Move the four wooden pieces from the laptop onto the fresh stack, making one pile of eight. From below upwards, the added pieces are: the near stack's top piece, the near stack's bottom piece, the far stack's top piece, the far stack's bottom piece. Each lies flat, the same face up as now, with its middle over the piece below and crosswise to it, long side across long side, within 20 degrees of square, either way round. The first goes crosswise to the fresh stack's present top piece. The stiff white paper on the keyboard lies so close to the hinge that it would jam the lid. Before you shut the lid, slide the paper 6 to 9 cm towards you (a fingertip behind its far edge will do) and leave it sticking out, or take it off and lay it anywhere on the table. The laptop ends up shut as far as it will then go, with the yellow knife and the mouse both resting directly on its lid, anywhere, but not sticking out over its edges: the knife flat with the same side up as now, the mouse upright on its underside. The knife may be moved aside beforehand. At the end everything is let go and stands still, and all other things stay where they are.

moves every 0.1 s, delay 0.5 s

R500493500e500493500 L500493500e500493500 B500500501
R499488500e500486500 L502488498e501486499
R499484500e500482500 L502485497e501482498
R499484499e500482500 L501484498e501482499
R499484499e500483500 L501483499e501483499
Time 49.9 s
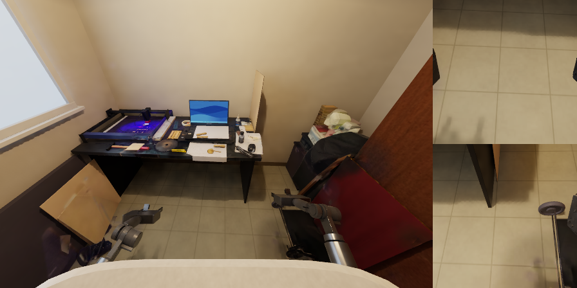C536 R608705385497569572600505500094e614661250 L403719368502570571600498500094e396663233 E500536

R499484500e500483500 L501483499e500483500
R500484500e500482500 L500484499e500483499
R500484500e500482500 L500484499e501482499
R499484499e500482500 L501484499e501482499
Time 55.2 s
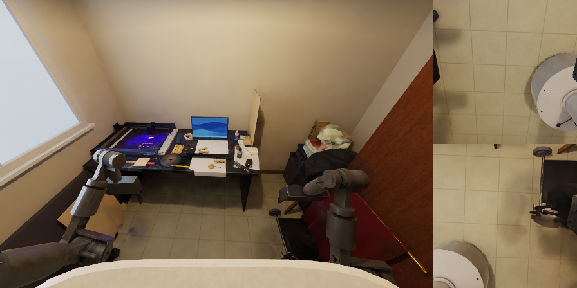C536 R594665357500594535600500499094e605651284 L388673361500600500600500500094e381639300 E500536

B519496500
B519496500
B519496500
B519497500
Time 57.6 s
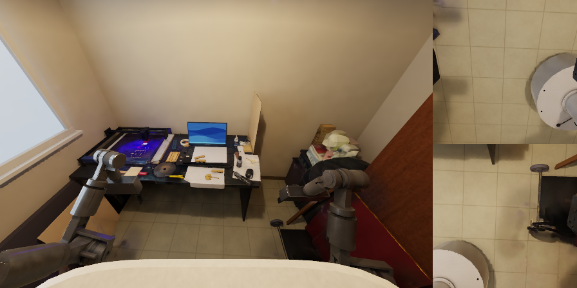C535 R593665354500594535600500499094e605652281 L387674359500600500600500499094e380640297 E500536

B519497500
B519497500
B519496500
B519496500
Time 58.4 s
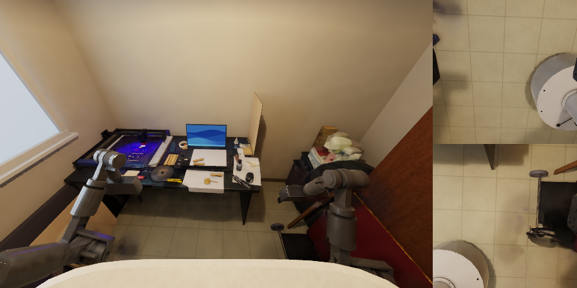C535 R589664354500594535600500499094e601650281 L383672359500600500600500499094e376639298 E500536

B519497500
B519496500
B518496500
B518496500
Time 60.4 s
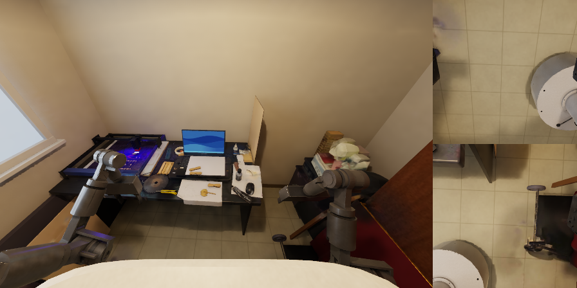C536 R593666354500594535600500500094e605653282 L387675356500600500600500501094e380641295 E500536

B518497500
B519497500
B519496500
B519496500
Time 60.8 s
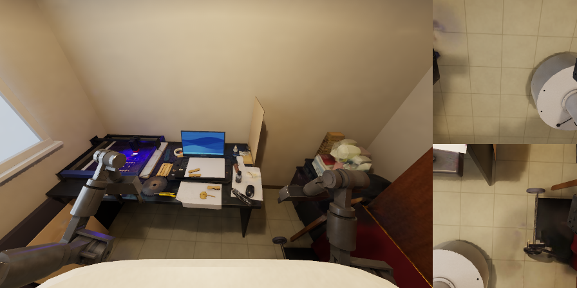C536 R591665355500594535600500499094e603652282 L385674359500600500600500500094e378640298 E500536

B519496500
B519496500
B519497500
B519497500
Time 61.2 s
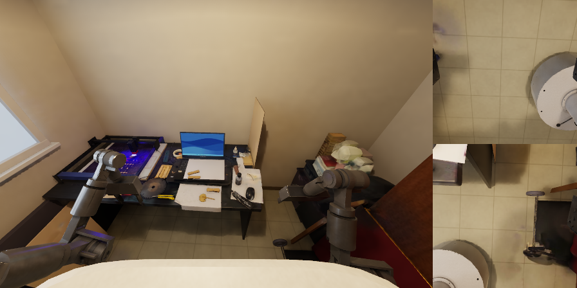C536 R588669353500594535600500499094e599655280 L382677357500600500600500499094e375643296 E500536

B519497500
B519496500
B519496500
B519496500
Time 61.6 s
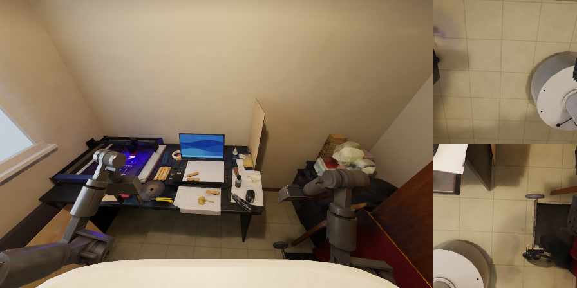C536 R592665352500594535600500499094e604652280 L386674357500600500600500499094e379640296 E500536

B519496500
B518497500
B518497500
B518497500
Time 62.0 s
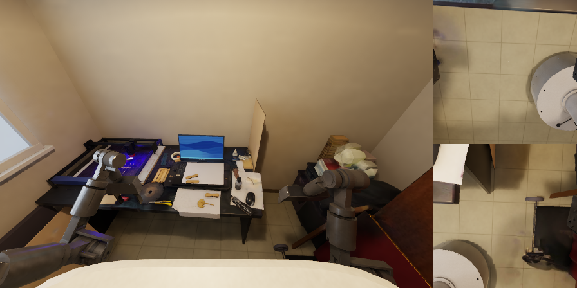C536 R595671353500594535600500499094e606657280 L389679357500600500600500499094e382645296 E500536

B519496500
B519496500
B519496500
B519496500
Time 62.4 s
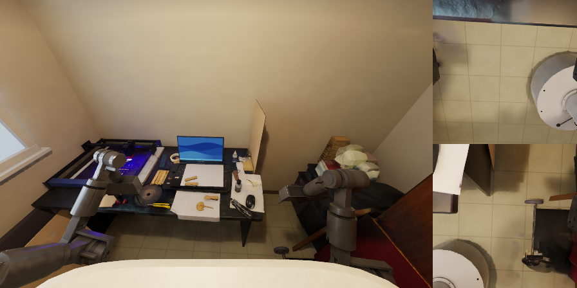C536 R593664353500594535600500499094e604651280 L387673358500600500600500499094e380639297 E500536

B519497500
B519497500
B519497500
B519496500
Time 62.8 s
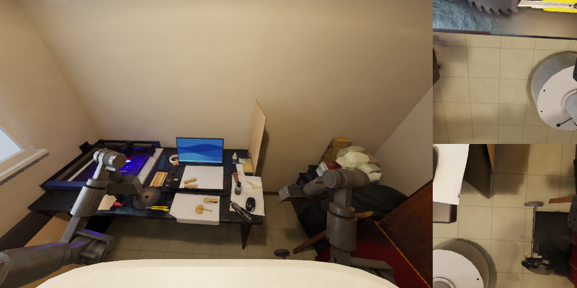C536 R589665352500594535600500498094e600652279 L383674358500600500600500499094e376640297 E500536

B519496500
B519496500
B519496500
B519497500
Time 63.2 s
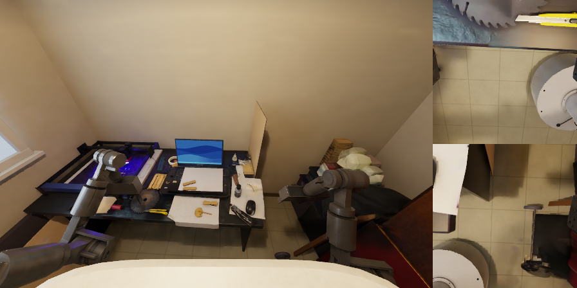C536 R592666353500594535600500500094e604653281 L386675357500600500600500500094e380641295 E500536

B518497500
B518497500
B518496500
B519496500
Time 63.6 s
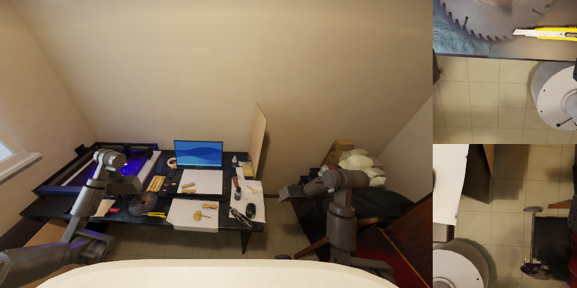C536 R594668355500594535600500500094e606654282 L388676358500600500600500500094e381643296 E500536

B519496500
B519496500
B519497500
B519497500
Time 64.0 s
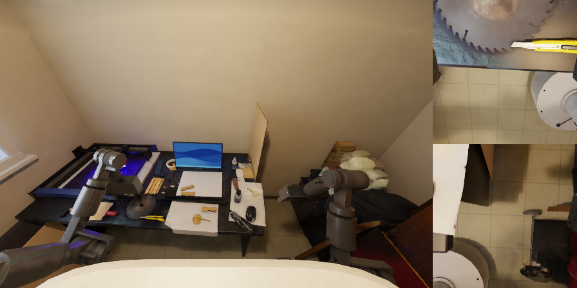C535 R594665355500594535600500499094e606652282 L388674359500600500600500500094e381640298 E500536

B519497500
B519496500
B519496500
B519496500
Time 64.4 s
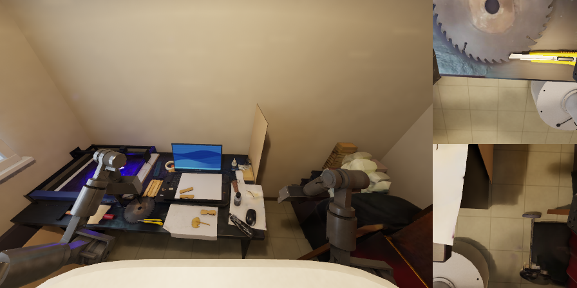C536 R588665352500594535600500499094e599652279 L382674357500600500600500499094e375640296 E500536

B519496500
B519497500
B518497500
B518497500
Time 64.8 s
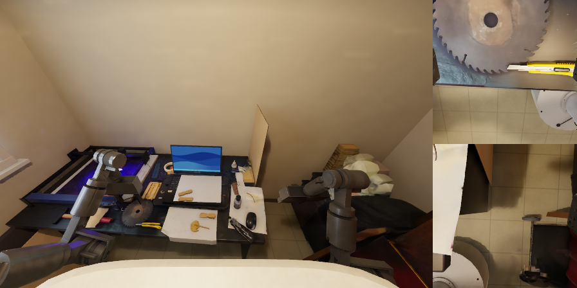C536 R589667355500594535600500500094e602653282 L383675357500600500600500500094e377642296 E500536

B518496500
B519496500
B519496500
B514497500
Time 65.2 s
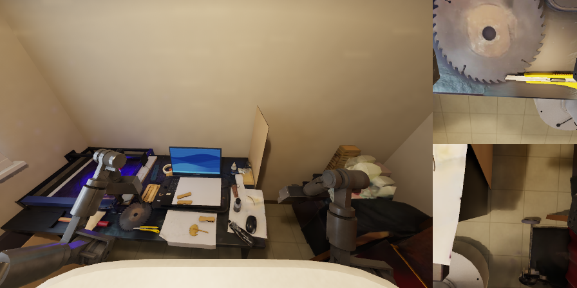C537 R591665351500594535600500499094e602652278 L385674356500600500600500499094e378640295 E500536

B509498500
hold
hold
hold
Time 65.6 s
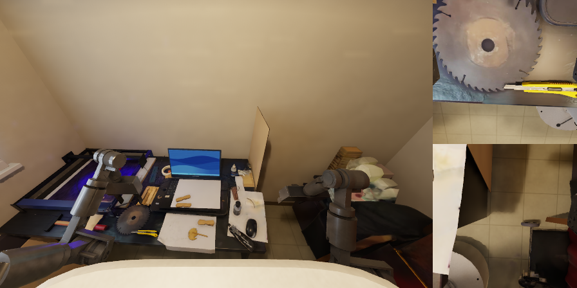C535 R591664355500594535600500499094e603650282 L385672359500600500600500500094e378638297 E500536

hold
L510501502
L521502505
L537503508
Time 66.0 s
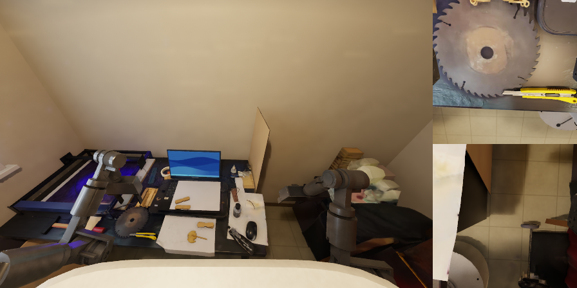C535 R592664355500594535600500500094e605650282 L386672357500600500600500501094e381638295 E500536

L548503511
L555503513
L559504513
L561504513
L560504513
L555503513
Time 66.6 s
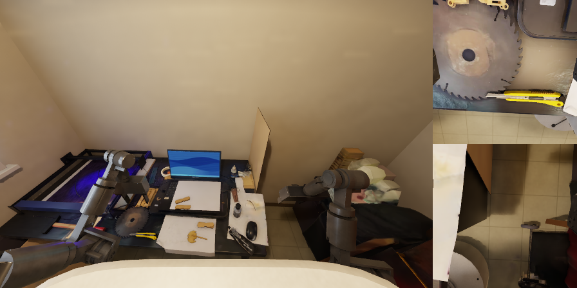C535 R592664355500594535600500500094e605650282 L397674359500600500600500501094e387638297 E500536

L550502512
L542502509e516489509
L536502507e508490509
L527501506
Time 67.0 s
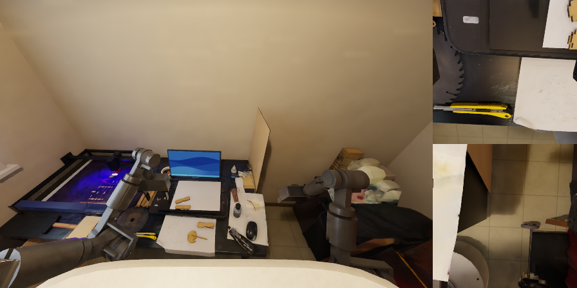C535 R592664355500594535600500500094e605650282 L422676365500600499600500501094e403636302 E500536

L520501505
L511500503
L503499501e495499502
Le493500501
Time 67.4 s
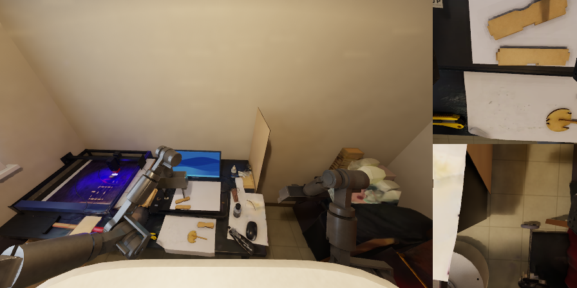C535 R592664355500594535600500500094e605650282 L443677369500600500600500501094e415632306 E500536

hold
hold
hold
hold
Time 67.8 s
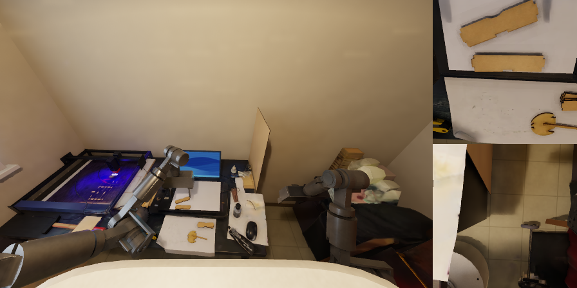C535 R592664355500594535600500500094e605650282 L450678371501600499600499501094e418629308 E500536

hold
L503504497501514500487
L506508494501529500487
L505509493500533500486
L504507494500533500489e477496507
L504506495500534500488e477493509
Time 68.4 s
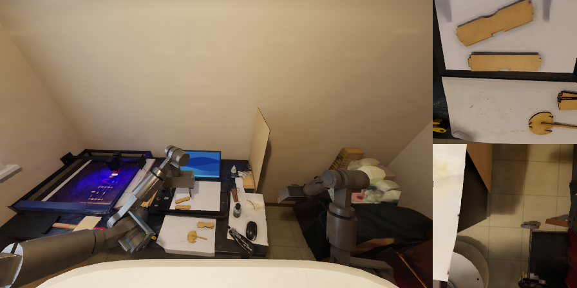C535 R592664355500594535600500500094e605650282 L450678371501600499600499501094e416629309 E500536

L503506496500534501490
L503506496500534501488
L503506496500534500490
L503507495500533500486
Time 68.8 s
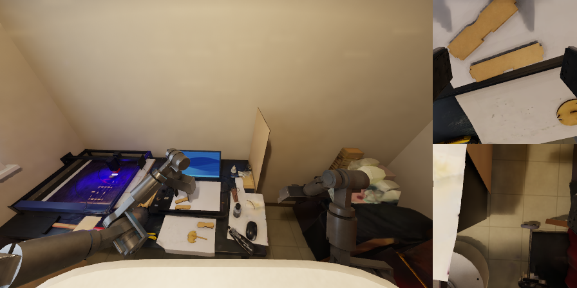C535 R592664355500594535600500500094e605650282 L452681369501600500592500460075e412629309 E500536

L503508495500534500488
L504510496500533500491
L504512496500531500494
L502513497500517500500
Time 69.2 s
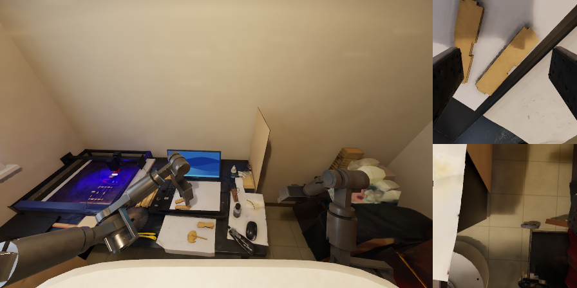C535 R592664355500594535600500500094e605650282 L454684367500600500558500418058e404627312 E500536

L500514499e508511491
L500510500e510511490
L501507499
L500506499
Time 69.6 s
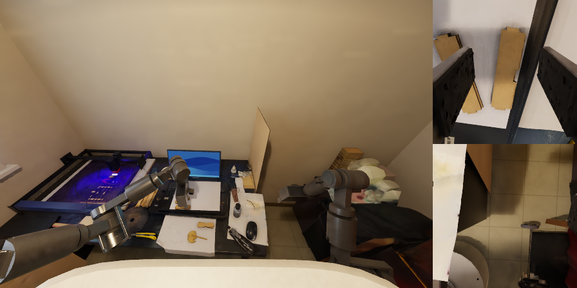C535 R592664355500594535600500500094e605650282 L456687365501600501509500400043e400625314 E500536

L499505500
L500502500
Le505503497
Le504503497
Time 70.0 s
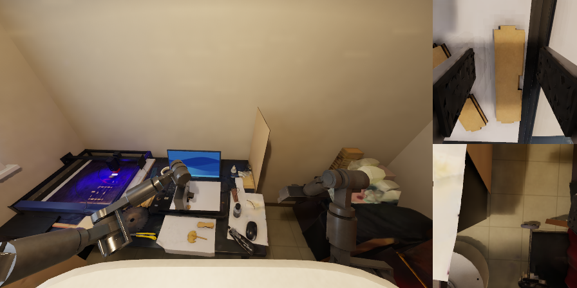C535 R592664355500594535600500500094e605650282 L455693365500600500500500400042e400628312 E500536

hold
hold
hold
hold
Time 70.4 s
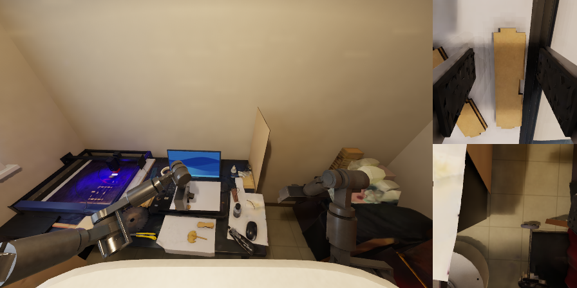C535 R592664355500594535600500500094e605650282 L456694365501600501500501400042e401628311 E500536

L501501499
L501502499
L501502499
L501502498
L501502498
L501502500
L501502500
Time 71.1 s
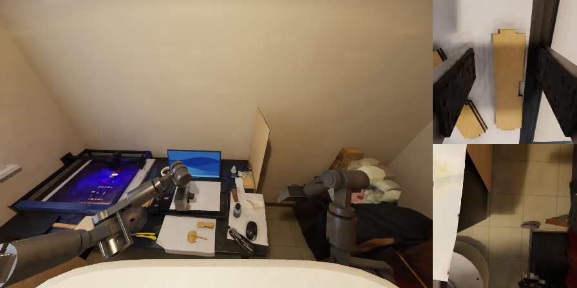C535 R592664355500594535600500500094e605650282 L456694365501600500500500400042e401629311 E500536

L500502500e505504496
Le505503497
hold
hold
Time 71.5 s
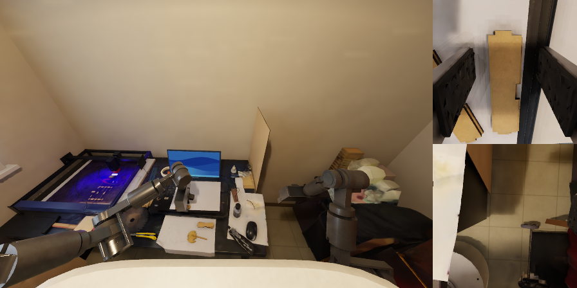C535 R592664355500594535600500500094e605650282 L456695364501600500500500400042e402630310 E500536

hold
L500500500500500500475
L500500500500500500475
L500500500500500500492
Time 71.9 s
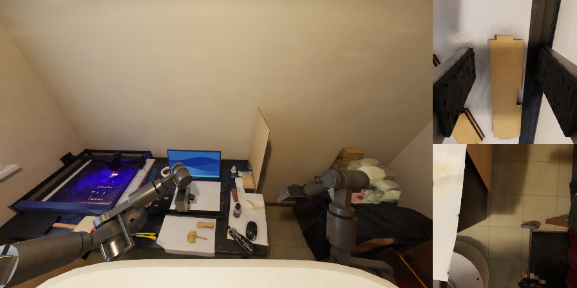C535 R592664355500594535600500500094e605650282 L456696364501600501500501400042e403631309 E500536

hold
hold
hold
L500490500500500500507
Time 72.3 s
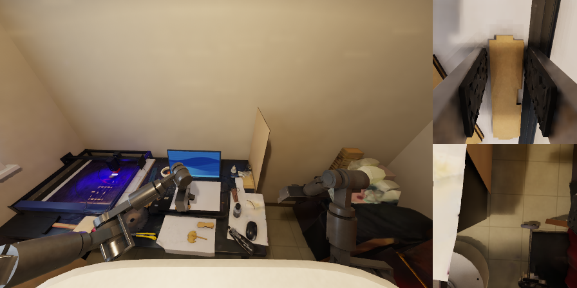C535 R592664355500594535600500500094e605650282 L456696364501600501500501400023e403631309 E500536

L501480500
L511481491500490500500
L522484482500480500500
L524491480500474500500
L522498482500469500500
L520500483500468500500
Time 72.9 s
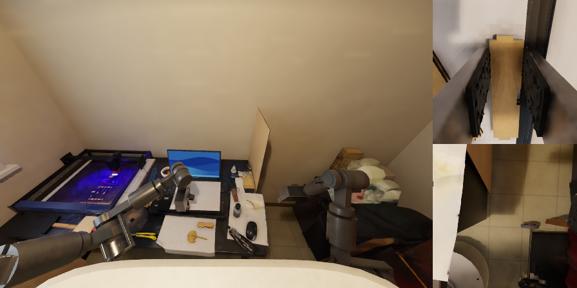C535 R592664355500594535600500500094e605650282 L456694364500600500500500400021e404631309 E500536

L519500484500468500500e518507489
L518500485500468499500e515504491
L517499486500468499500
L518500485500468500500
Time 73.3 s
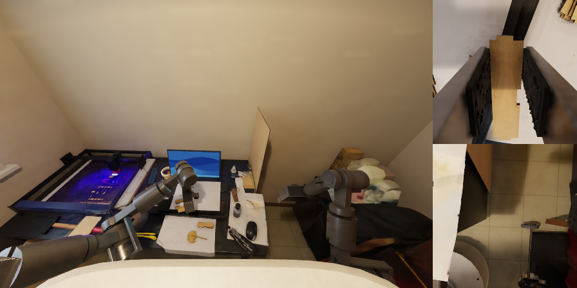C535 R592664355500594535600500500094e605650282 L464688358500600501534501406021e411633306 E500536

L518501485500468500500
L520503484499468500500e514503490
L521505483499468500500e511502492
L515513488500474500500
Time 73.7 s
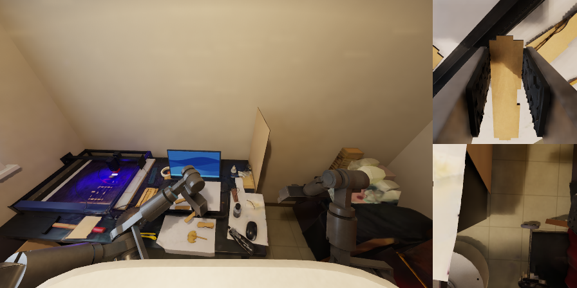C535 R592664355500594535600500500094e605650282 L472688351500600501576500435021e421637300 E500536

L510520491500479499500
L505519495500489500500e491504499
L501516498e483500509
L498508500
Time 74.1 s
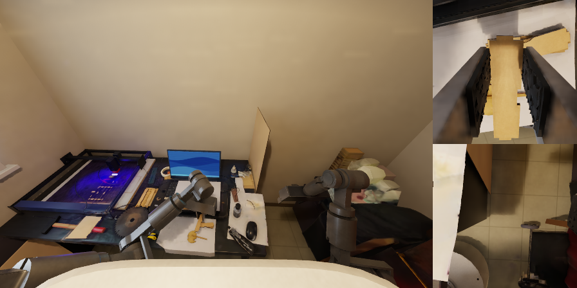C535 R592664355500594535600500500094e605650282 L480689345500600500598500481021e430639294 E500536

L499502500
hold
hold
L500503508
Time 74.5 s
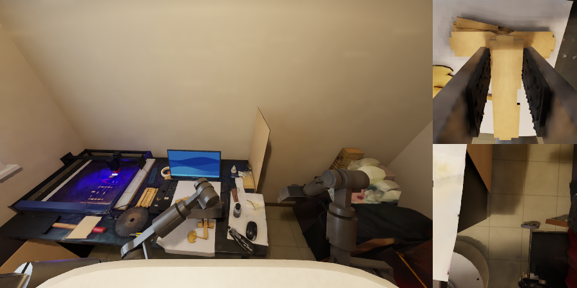C535 R592664355500594535600500500094e605650282 L485696341501600500600499505021e432641290 E500536

L501505515
L501506513
L501508510e490493514
L501505505e490495512
L499500502
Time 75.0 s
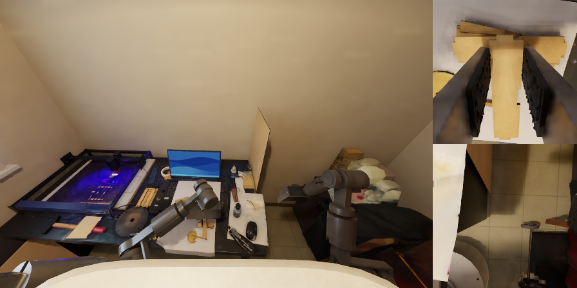C535 R592664355500594535600500500094e605650282 L484698342500600500600500505021e430641292 E500536

hold
hold
hold
L499500501
